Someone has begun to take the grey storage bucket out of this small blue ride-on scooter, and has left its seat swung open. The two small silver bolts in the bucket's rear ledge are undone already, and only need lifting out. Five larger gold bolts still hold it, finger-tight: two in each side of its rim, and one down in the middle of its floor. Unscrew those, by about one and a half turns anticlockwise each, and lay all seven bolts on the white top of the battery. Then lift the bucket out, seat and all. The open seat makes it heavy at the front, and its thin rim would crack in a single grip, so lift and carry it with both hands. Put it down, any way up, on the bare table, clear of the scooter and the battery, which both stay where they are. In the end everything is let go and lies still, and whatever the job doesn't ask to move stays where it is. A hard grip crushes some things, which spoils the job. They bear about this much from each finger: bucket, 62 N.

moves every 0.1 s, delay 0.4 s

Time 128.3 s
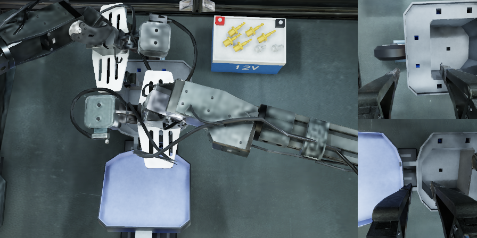C580 R484694281472596499500501600026 L478699310536593498499498400060

R501522499501501498500 L500513501
R502530499 L500517501
R503534498500500497500 L500518500
R503537497499500496500 L500518500
R504537496499500496500 L500514500
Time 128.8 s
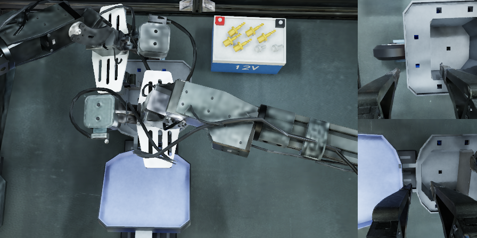C580 R483695282471596500500500600026 L478700310536593498499498400060

R504535496499500496500 L500510500
R504527496499500496500 L499507500
R504522496499500496500 L500506500
R504519496499500496500 L500506500
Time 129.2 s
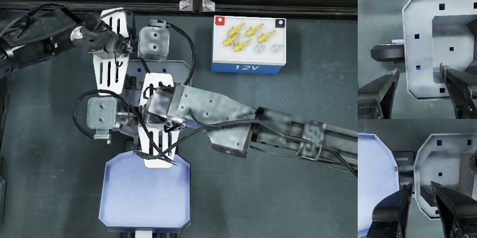C580 R483700282470595501501499600026 L478704310537593499500499400060

R504518496499500496500 L500506500
R504518496499500496500 L500505499
R504518496499500496500 L500503500
R503513496
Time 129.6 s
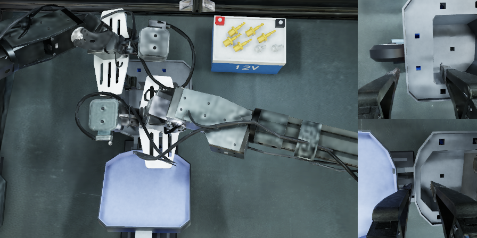C580 R483703282470595501501499600026 L478705311537593499500499400060

R502508496
R500504497
R500502499
hold
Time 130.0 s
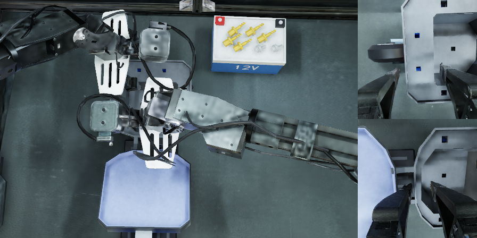C580 R484706282472596501501500600026 L478706310536593498500498400060

hold
hold
R500500500500500500474 L500500499500500500470
R500500501500500500474 L500500499500500500470
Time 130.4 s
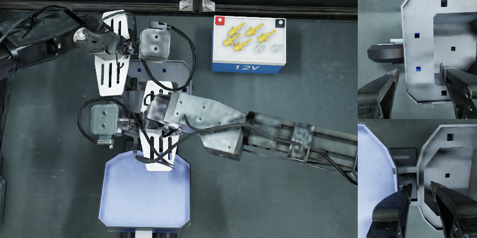C580 R484708281473596500501500600026 L478706310536593498499498400060

R500500500500500500486 L500500500500500500482
R500500502500500500490 L500500500500500501488
R500499502500500501489 L500499500500500500488
R500499501500500500489 L500499500500500500488
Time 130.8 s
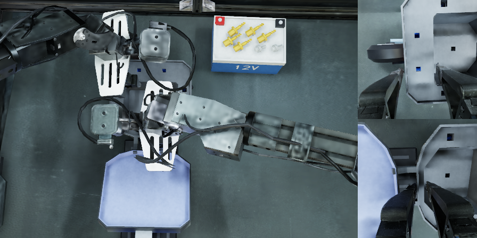C580 R484708281473596500501500600012 L478706310536593498500498400046

R500496501 L500496500
R500492500 L500493500
R500485501 L501484500
R500476501 L501476500
R499467501 L501468501
R498461501 L501461501
R498458501 L502459502
R499457502501501503490 L503459502502501498490
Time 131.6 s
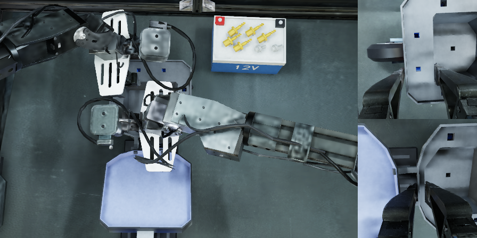C580 R484707281474597500501500600011 L478705310535594497500497400043

R499461501501501503490 L503464502503501498490
R499466501500501503490 L503468502503501497490
R499472502500501503490 L503476502503500497490
R499477502500501504490 L503481502502500497490
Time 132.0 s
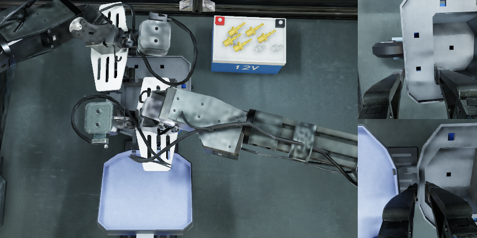C580 R484700281476597500500500600011 L478697310533594496500496400043

R499480502500501504490 L503484503502500497490
R499481502500501504490 L503485502502500497490
R500482502500501503490 L503485502503501497490
R500482502500501503490 L503486503503501497490
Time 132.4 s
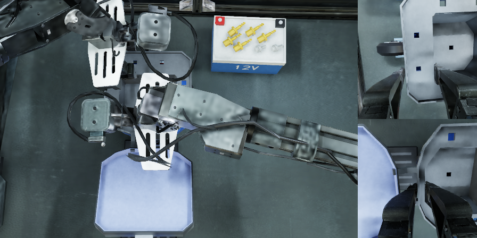C580 R484695281476597500500500600011 L478692310533594496500496400043

R500484501 L502488503502500498490
R498487501 L502493502
R497491500 L501497501
R498494500
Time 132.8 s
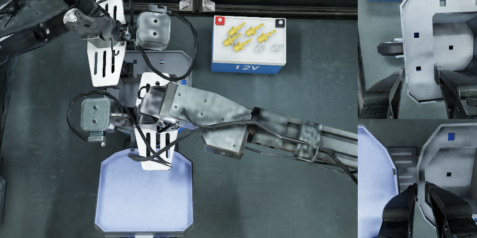C580 R484694281476597500500500600011 L478691310534594496500496400043

R498496500
R498496500
R498496499
R498496499
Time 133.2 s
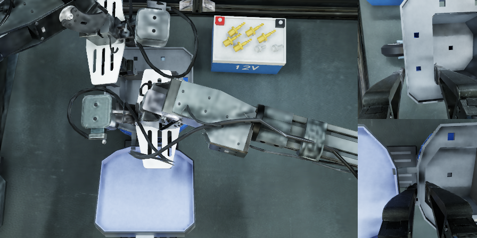C580 R485692281475597500501500600011 L478688310535594497499497400043

R498496500
R499497500
R499497500
R499497500
R499497500
R499497500
R499497499
R499498500
R499498500
R499498500
hold
R505499501 L504501500
R510499500501499501490 L510500501
R525500502501498500490 L523501501501499501490
R537506500501497498490 L534503500501498501490
R531508499501498498490 L527504498
R532508498501498498490 L529504498
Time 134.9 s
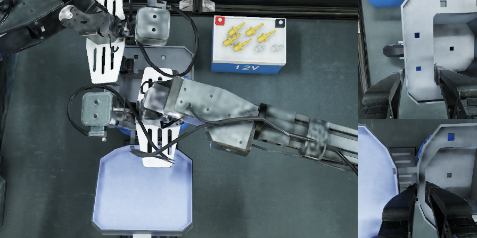C580 R485690282473596500502500600011 L479687311536593498500498400043

R537510500501497498490 L533504499500499502490
R540510500501496497490 L535504500501498502490
R542511499501496497490 L537504499
R543511499501497497490 L538505498501498502490
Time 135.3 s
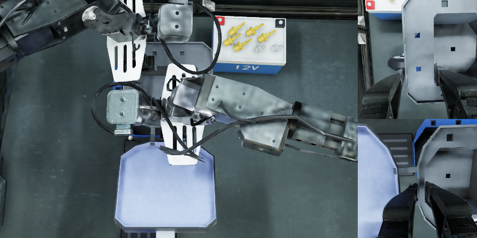C580 R494688283472596502501498600011 L488686312537593501502500400043

R541512499501497498490 L536506498
R541514496502497498490 L536506496502498502490
R543517495504497498490 L537505495504498502490
R540518494504497497490 L535506494504499502490
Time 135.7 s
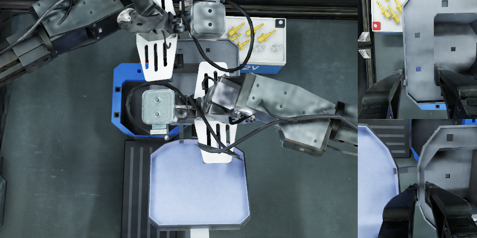C580 R507688284472596503498496600011 L500685313536593504504502400043

R538523491507497497490 L533508489507499503490
R538528488510497497490 L533509485511499503490
R535529485511497497490 L529509482512499504490
R532534482513497497490 L528513479513499504490
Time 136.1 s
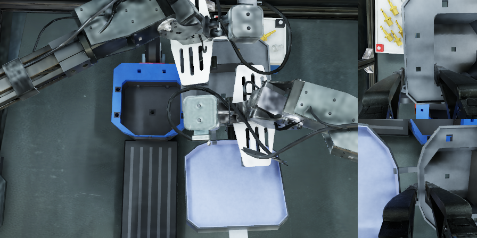C580 R520688283470595507496492600011 L513685312536593508507506400043

R531539482515497497490 L526516478515499504490
R525537484513497497490 L521516480513499504490
R521540487512497497490 L516518482512500503490
R517541490512497496490 L512521485511500503490
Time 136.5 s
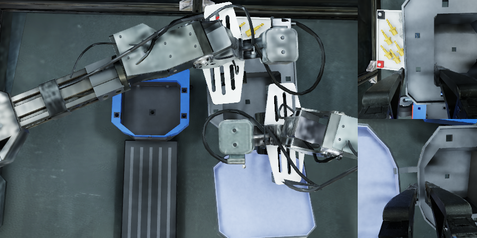C580 R531692280469593518495480598010 L524686308535591520509518402043

R516540491510497495490 L509521486509499503490
R512538492508496495490 L505522488507499503490
R510537495508496494490 L501522491505499502490
R509536496507497493490 L500522493504499502490
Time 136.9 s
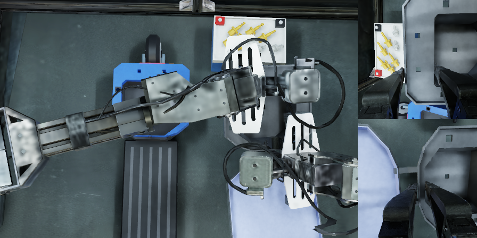C580 R538700275466589531496466594010 L531689302533588535508534406044

R509534496506496492490 L499520493503499502490
R509532497505496492490 L499518493502499502490
R509527498504496492490 L498515495
R509526498504496492490 L499515494501499502490
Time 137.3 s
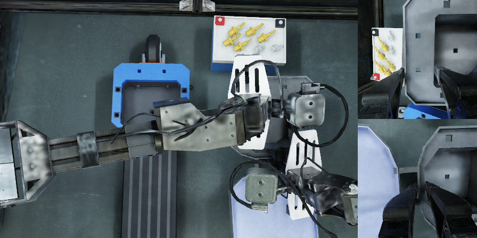C580 R539706272464585538498459591010 L533693299532584543507543410044

R510528498505496492490 L499515494
R509529497505496492490 L498516493501499502490
R510529497505496491490 L498516494501498502490
R510526499504496491490 L498514495
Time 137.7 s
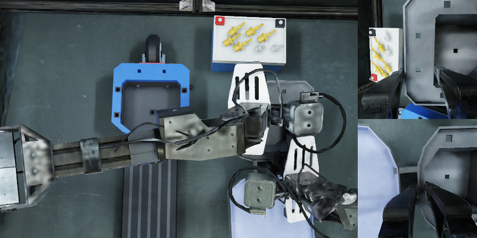C580 R539709271464584540499457590010 L533696298532583545507546411044

R510523499504496491490 L498512496
R511522499504496491490 L498510496
R510521499504496492490 L498509496
R510521499503496491490 L498509496
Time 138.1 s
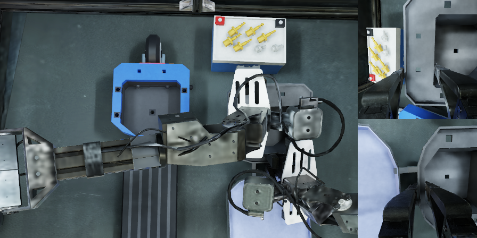C580 R539712271464583542499455589010 L533698297531583547507547412044

R511520500503496491490 L498510496
R510518500503496492490 L498507497
R509513500502497494490 L499503497
R507509500501499496490
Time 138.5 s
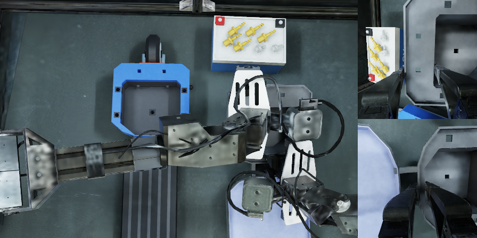C580 R539712271464583542499455589010 L533699297531583547507548412044

R506506501 L500496500
R506506501 L500497500
R506505501 L500498500
R506505501 L500498500
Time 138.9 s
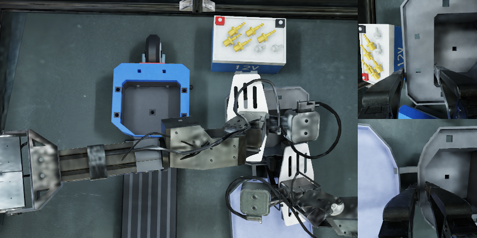C580 R540716270467584543494453588010 L533701296529583547508547412044

R506505501 L500498501
R506505501 L500498501
R505504501 L500498501
R504504501 L500498500
R505504501
R505504501
R504504501
R504504501
R504504501
R505504501
R504504501
R504504501
R504504501499501499515 L501499500500500499518
R504504501499501499515 L500499500500500499518
R504503501499502499513 L501498500501500499513
R501499502
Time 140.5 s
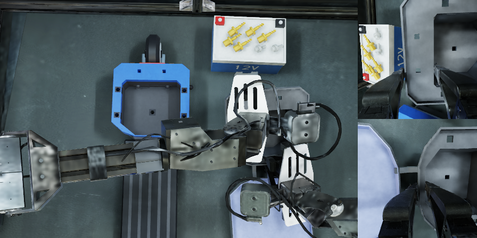C580 R540716270467584543493452587010 L533701296529583547507547412043

R501499502
hold
hold
R500494499 L499495497
